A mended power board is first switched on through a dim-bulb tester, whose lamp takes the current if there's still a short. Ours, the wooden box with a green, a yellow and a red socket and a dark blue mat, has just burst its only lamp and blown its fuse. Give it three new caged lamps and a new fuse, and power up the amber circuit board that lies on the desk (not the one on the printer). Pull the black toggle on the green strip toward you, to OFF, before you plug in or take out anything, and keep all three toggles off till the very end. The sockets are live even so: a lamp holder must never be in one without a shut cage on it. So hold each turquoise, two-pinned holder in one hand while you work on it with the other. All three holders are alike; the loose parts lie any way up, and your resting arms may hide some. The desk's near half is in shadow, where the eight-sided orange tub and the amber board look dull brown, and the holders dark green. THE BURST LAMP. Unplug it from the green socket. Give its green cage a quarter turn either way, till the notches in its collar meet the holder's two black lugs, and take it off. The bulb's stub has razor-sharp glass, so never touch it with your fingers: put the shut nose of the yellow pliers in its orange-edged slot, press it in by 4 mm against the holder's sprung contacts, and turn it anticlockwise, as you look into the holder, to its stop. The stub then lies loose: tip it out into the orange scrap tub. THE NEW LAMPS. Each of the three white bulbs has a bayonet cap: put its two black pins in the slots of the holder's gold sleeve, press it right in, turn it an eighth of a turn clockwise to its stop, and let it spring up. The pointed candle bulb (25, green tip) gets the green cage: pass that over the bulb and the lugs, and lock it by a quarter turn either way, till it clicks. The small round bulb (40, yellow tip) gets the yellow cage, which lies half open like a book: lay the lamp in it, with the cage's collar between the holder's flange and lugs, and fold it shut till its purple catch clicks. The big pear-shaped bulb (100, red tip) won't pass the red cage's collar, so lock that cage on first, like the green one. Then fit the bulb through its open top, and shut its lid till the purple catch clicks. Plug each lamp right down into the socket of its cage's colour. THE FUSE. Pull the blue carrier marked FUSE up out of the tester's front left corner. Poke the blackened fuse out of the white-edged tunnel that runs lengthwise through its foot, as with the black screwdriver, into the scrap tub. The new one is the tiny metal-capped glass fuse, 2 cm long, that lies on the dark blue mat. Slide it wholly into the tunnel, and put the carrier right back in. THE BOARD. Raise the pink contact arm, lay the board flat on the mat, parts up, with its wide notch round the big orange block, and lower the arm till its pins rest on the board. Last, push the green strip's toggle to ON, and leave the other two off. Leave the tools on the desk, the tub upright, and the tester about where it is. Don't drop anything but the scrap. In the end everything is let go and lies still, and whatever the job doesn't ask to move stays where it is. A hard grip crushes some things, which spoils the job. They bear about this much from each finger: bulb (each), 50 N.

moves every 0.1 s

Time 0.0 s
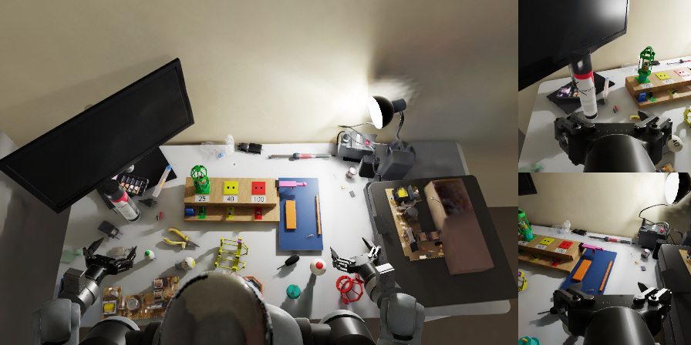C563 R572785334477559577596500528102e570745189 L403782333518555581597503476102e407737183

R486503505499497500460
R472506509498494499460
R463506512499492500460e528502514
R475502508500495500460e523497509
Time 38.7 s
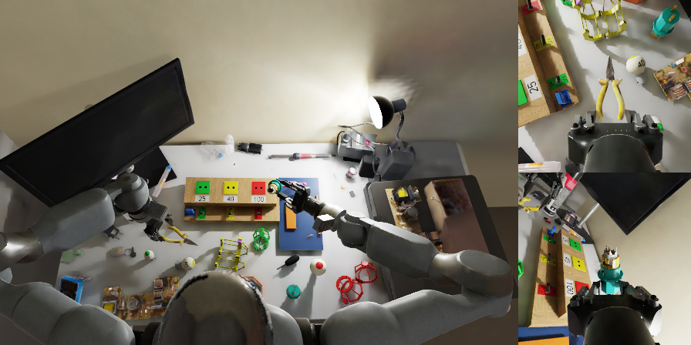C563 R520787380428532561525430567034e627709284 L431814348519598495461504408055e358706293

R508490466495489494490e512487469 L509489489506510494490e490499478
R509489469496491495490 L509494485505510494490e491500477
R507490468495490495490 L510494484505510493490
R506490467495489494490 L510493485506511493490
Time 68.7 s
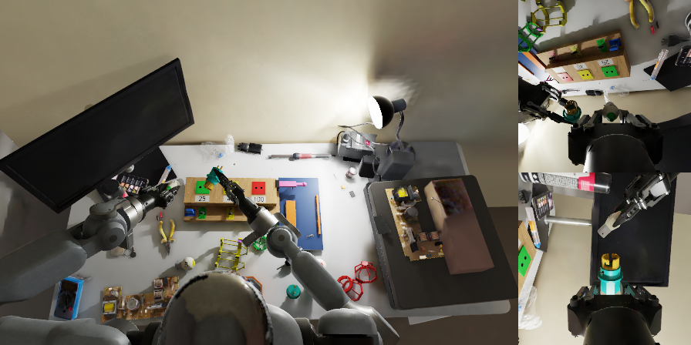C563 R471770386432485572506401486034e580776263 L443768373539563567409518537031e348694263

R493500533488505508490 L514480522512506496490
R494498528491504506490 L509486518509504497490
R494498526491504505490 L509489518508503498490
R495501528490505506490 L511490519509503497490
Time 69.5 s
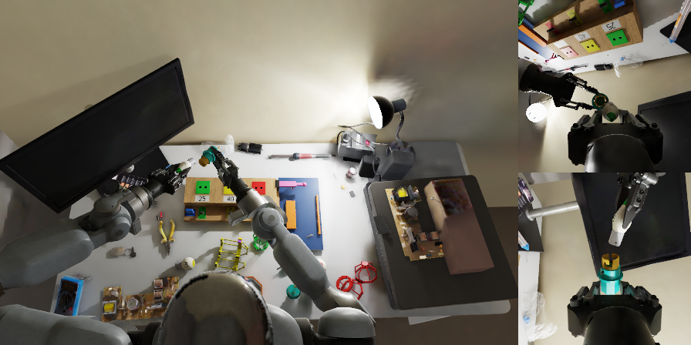C563 R467770404441494581521403508034e568779272 L451761385550546574414516548031e350692273

R496501512495502503490 L505501510
R496499510496502503490 L503500509
R498501510497502502490e503496513 L502501507
R499499508498501501490e507495515 L502500506
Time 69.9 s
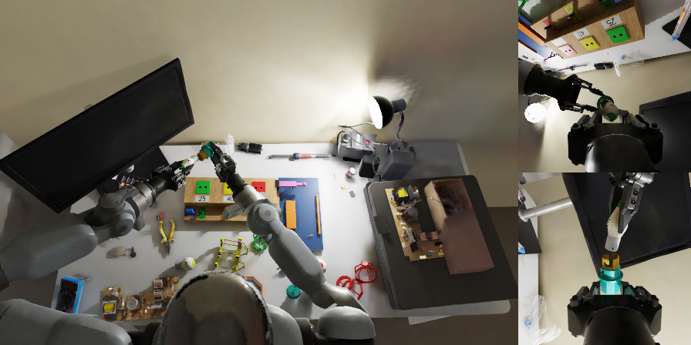C563 R466769408444495583526404512034e565779275 L453761388550546574414516548031e351692277

R498501506498500500490 L502500505
R498502506497501501490 L502499505
R497501507497501501490 L502500506
R498499506e505496511 L502500505
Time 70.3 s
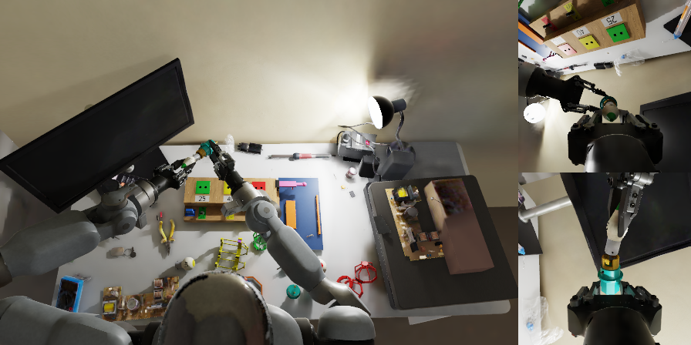C563 R465770410444498583527405516034e565778278 L454762389550546574414516548031e352692279

R501499504e507495510 L501499503
L500498501
R500502500 L499498501
L500498501
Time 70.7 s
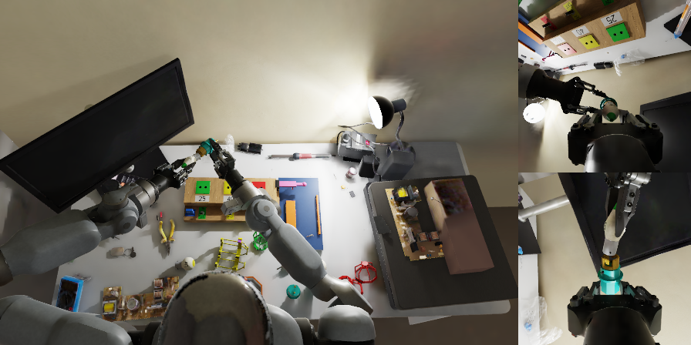C563 R465769411444498583527405515034e567777280 L454762390549546574414516548031e352692280

hold
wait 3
L500501502502502501490
L500502503503505503490
L500504504502504502490
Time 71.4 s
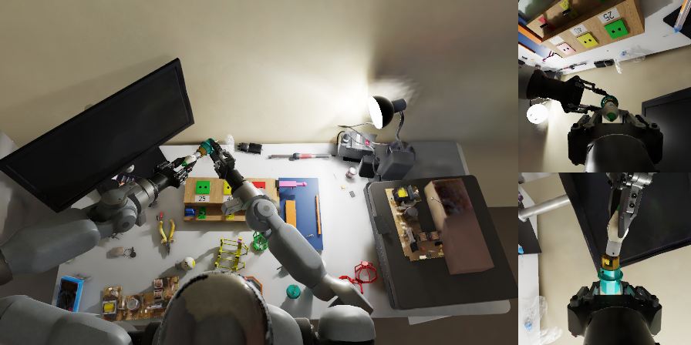C563 R465769411444498583527405515034e567777280 L455761391551545573415512552031e352692280

L501505505
L503501504
L503499502
L502499502
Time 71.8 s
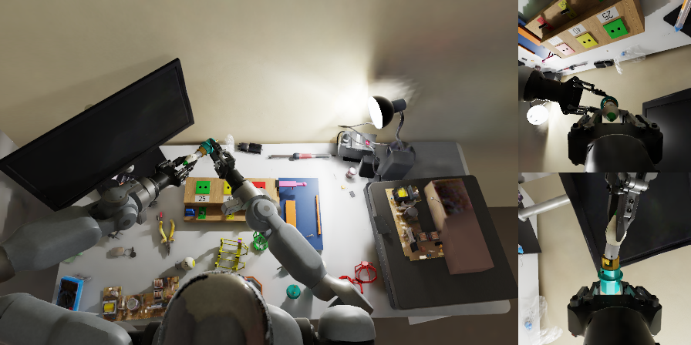C563 R465769411445498583527405515034e567777280 L455762392552545573416512552031e352692282

L502499503
L503500504
L504501505
L504501504
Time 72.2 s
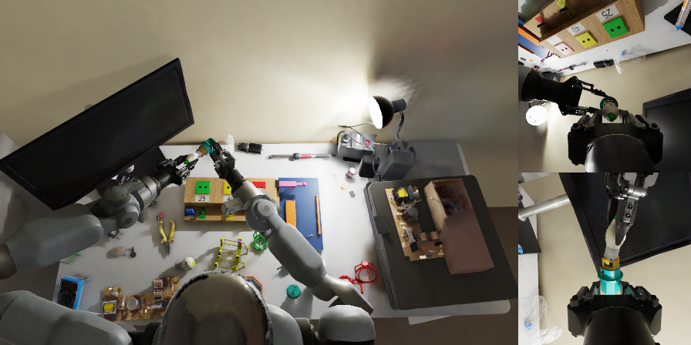C563 R465769411445498583527405515034e567777280 L456763393552545573416512552031e353692284

L502499502
L501499501
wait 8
L501501500504500497490
L500503500508501494490
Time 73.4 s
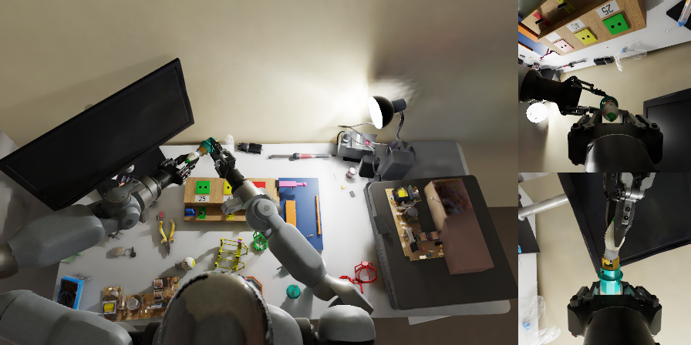C563 R466769411445497583527405515034e567777280 L457763394553540575416512553031e353692285

R499502499 L499506499509502493490
R499502499 L498507499509502493490
R499502499 L501507502505501497490
R499502499 L504507505
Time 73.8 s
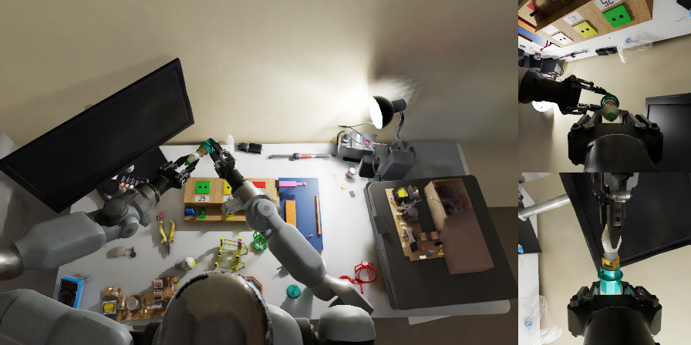C563 R465770411445498583527405516034e567777280 L457765394557529577418513556031e354695286

L506504507
L506504507
R498498499 L504502504504502506490
R496496497 L502500502508504512490
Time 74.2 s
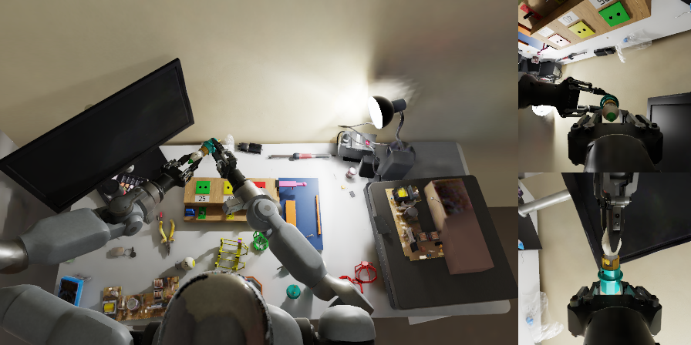C563 R467771412446499584526405516034e567777280 L459766396557529577419506558031e355695290

R494495496 L501500501509505514490
R494495496 L501500500509505514490e500502499
R494495496 L500500500510505514490e499502498
R493495496 L500499500510505514490
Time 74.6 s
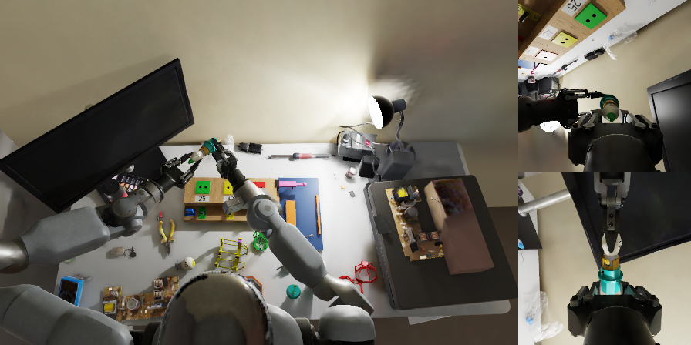C563 R467771412446499584526405516034e567777280 L459766396557530577425481563031e355695290

R493495496 L500500500509505515490
R494496496 L500500500509505515490
R494496496 L500500500509505514490
R494495496 L500500500510505514490
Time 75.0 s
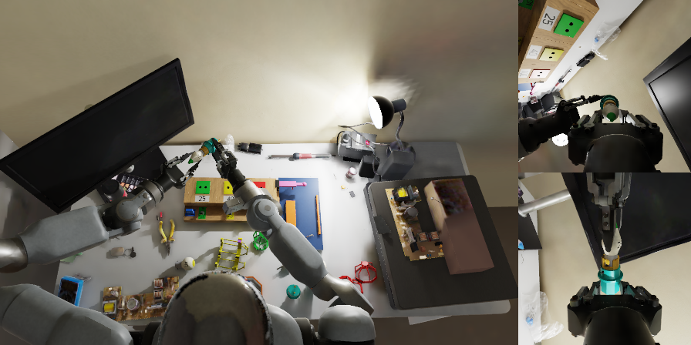C563 R467771412446499584526405516034e567777280 L458766396556531577436457564031e355694290

R494496496 L500500500510505514490
R494496496 L500500501509505514490
R494496496 L500500501509505515490e499502499
R494495496 L501500501510505515490e499503499
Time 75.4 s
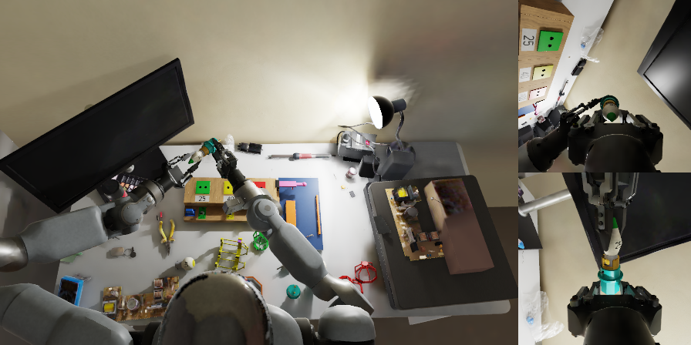C563 R467771412446499584526405516034e567777280 L458766397556531577452437561031e355694290

R493495496 L498498498505502506490
R493495496 L495497495500500499490
R494495496 L494497494498499497490
R497495498 L496497495498499498490
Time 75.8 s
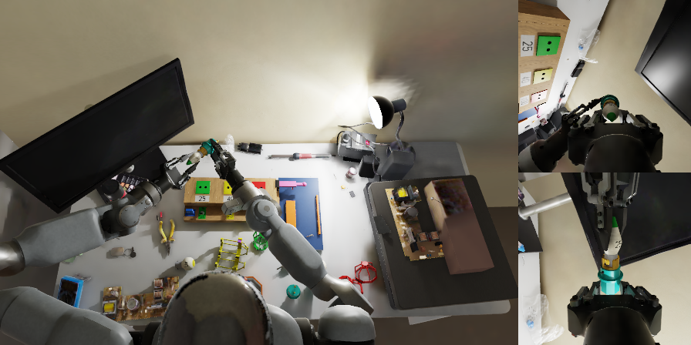C563 R466770411445498583527405516034e567777280 L457765395556531577453436560031e354694288

R499496500 L497497496499499498490
R499498500 L496498495499499498490
L495499495498499498490
L496499495498499498490
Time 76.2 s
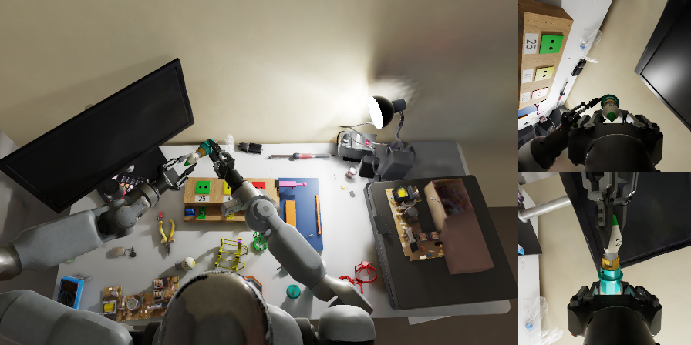C563 R465770410444498583527405516034e567777280 L456764394556531577451438561031e353694285

R502500502 L498499497
R503501502 L499500498
R504501502 L499501498
R503501502 L499501498
R503501502
R503501502
R503501502
R503501502
R503501502 L501502501499499498490
R503501502 L503502503498498497490
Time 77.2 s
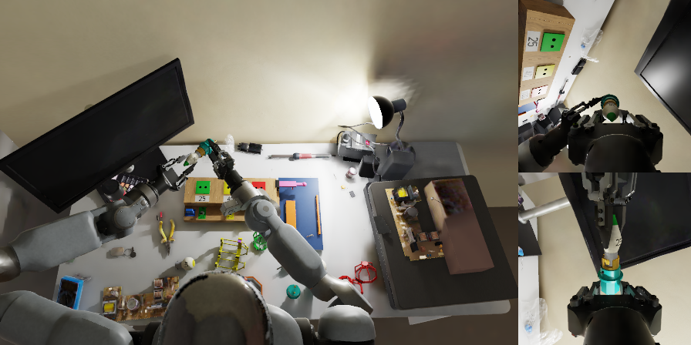C563 R464769410444498583527405516034e567777280 L456764394556531577448440561031e353694285

R503501502 L503503502
L501502501499500500521
L500502500499500500521
L499502500500500500518
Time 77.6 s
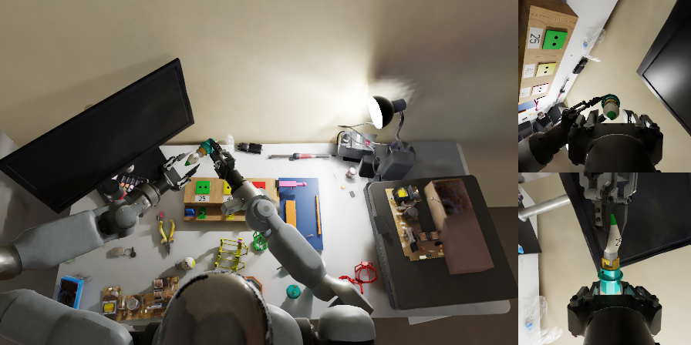C563 R465770411445498583527405516034e567777280 L456764394556531577448442562046e354694286

L499501501500500500506
L498502501
L498502501
hold
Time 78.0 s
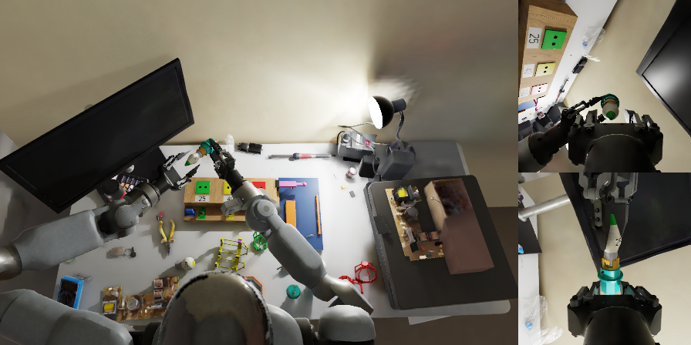C563 R465770411445498583527405516034e568777280 L456764394556531577448442562051e353694285

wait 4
R515500500 L495497492
R530500500 L489494484
R540501502 L486493480
R525500501 L493495487
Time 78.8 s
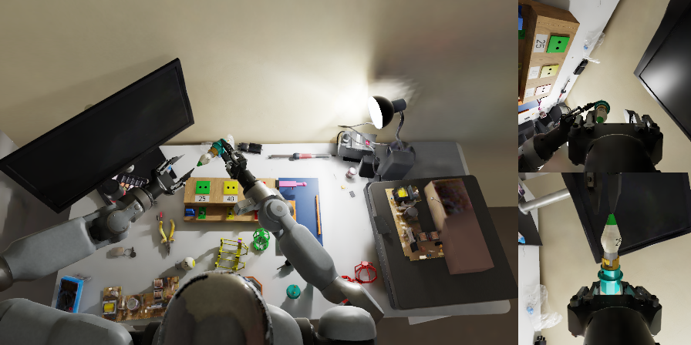C563 R476770411444498583526405516034e574776277 L452763389556531577448442562051e351694277

R525499500 L494494486
R530499499 L491493481
R540500501 L487493478
R526500501 L494495485
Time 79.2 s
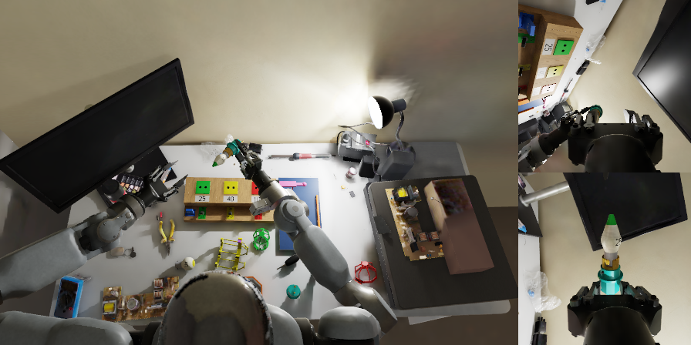C563 R487770411444498583526405516034e582773274 L448761383556531577448442562051e349695267

R525499500 L508502486495501502526
R530499499 L520510482491503504526
R540500501 L526508480491504504518
R526500501 L518504487494503502500
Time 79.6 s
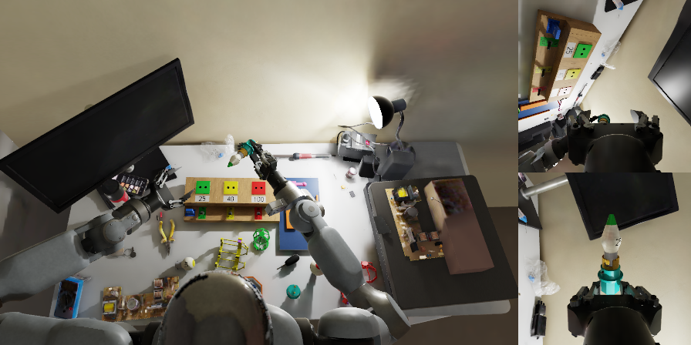C563 R499770411444498583527405516034e588771271 L454765376556543571453446570076e349695267

R510500500 L521505487494503502500
L525513485491503504500
L532512482490504505500
L530512483489504505500e506502526
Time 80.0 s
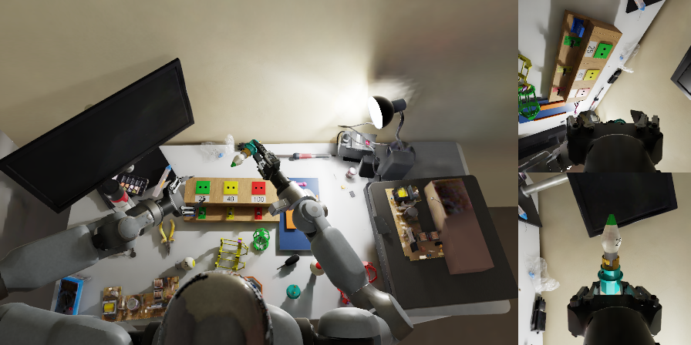C563 R500770410445498583527405516034e589770270 L462771370555556562458454578076e351693276

L531512482489504504500e507504529
L530513483490504504500
L530514482490504505500
L530514483489504505500
